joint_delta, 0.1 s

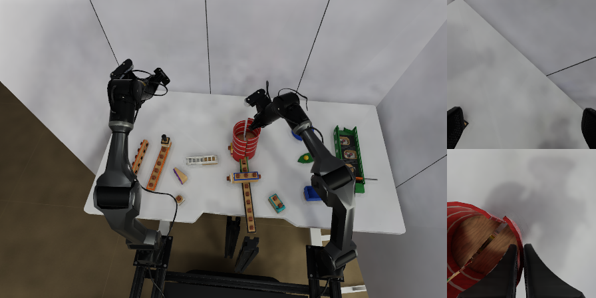R joints 29 119 -121 4 71 -17, 438 -38 177, 31 30 -91, 72 -69 2, 4. L joints 3 90 -107 -2 66 -39, 434 321 329, 69 -2 -73, 48 -74 47, 99. Camera -149 49 993, 49 3 -87, 7 -100 1

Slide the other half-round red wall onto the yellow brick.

R500495516504487499496 L500500500500500500501
